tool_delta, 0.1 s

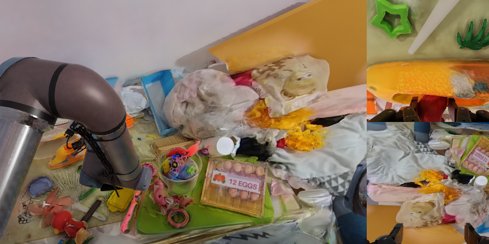R 527 328 707, -10 87 49, -97 2 -24, 88. L -382 887 870, -46 64 61, -80 -1 -59, 48. Camera 964, 0 67 74, 100 0 0

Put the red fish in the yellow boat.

L502499501499500500514
